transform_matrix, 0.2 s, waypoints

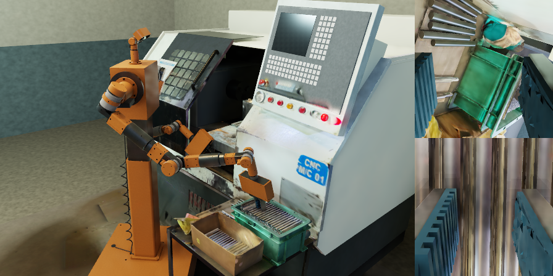R 656 -373 149, 23 15 -96, 70 -71 6, 23. L 410 -18 216, 74 -39 -54, 57 -6 82, 35. Camera 571 -1833 1004, -10 93 -34, 99 11 0
right matrix: 0.673 0.702 0.232 0.656 0.688 -0.710 0.153 -0.373 0.272 0.057 -0.961 0.149; gripper: 0.023
left matrix: 0.355 0.568 0.743 0.410 0.917 -0.056 -0.395 -0.018 -0.183 0.821 -0.541 0.216; gripper: 0.035

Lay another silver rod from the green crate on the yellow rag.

right matrix: 0.674 0.701 0.235 0.648 0.688 -0.711 0.148 -0.380 0.271 0.061 -0.961 0.148; gripper: 0.022
left matrix: 0.353 0.570 0.742 0.410 0.917 -0.054 -0.395 -0.018 -0.185 0.820 -0.542 0.216; gripper: 0.036
